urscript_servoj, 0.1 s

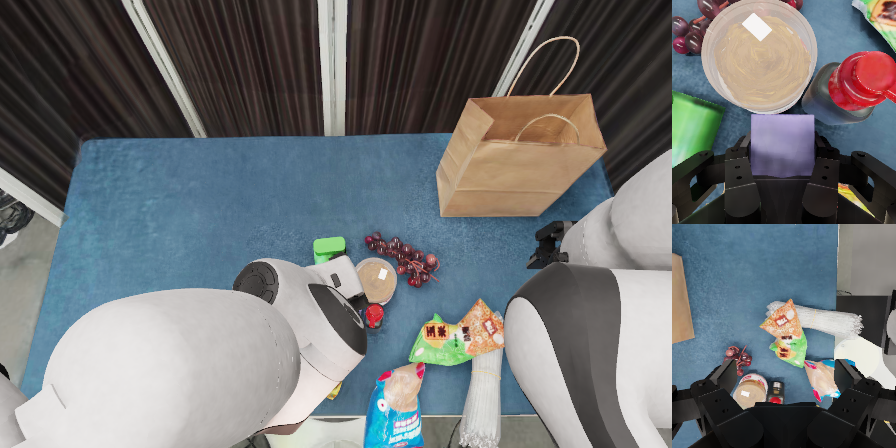R joints -1 -40 -1 -153 -1 113 44, 334 -260 308, 0 -1 -100, -100 0 0, 85. L joints -24 17 -16 -145 -83 176 64, 381 -11 35, 14 -31 -94, -91 -41 0, 46. Camera 206 -22 857, 38 3 -92, 2 -100 -2
servoj([-0.0146, -0.6938, -0.0161, -2.6702, -0.0186, 1.9758, 0.7687]) # right
rq_move(0) # right
servoj([-0.4209, 0.3025, -0.2874, -2.5275, -1.4494, 3.0720, 1.1198]) # left
rq_move(118) # left

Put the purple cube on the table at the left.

servoj([-0.4197, 0.3029, -0.2888, -2.5275, -1.4494, 3.0726, 1.1198]) # left
rq_move(238) # left
